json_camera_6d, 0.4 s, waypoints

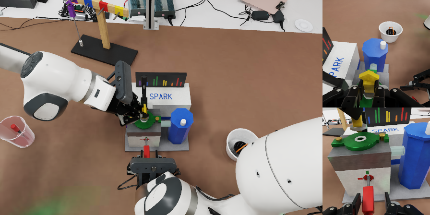R -41 157 782, -6 -43 90, 99 4 9, 46. L -54 15 720, 71 29 65, 12 85 -51, 20. Camera 848, 7 -49 -87
{"right": {"position": [-0.041, 0.157, 0.782], "rotation": [0.079, -0.902, -0.425, 0.995, 0.043, 0.092], "gripper": 0.046}, "left": {"position": [-0.054, 0.015, 0.720], "rotation": [0.698, -0.442, -0.564, 0.121, 0.849, -0.515], "gripper": 0.020}}

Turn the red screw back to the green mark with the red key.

{"right": {"position": [-0.001, 0.149, 0.683], "rotation": [-0.007, -0.951, -0.308, 0.996, -0.035, 0.086], "gripper": 0.046}, "left": {"position": [-0.094, -0.121, 0.666], "rotation": [0.681, -0.647, -0.343, 0.491, 0.751, -0.441], "gripper": 0.000}}
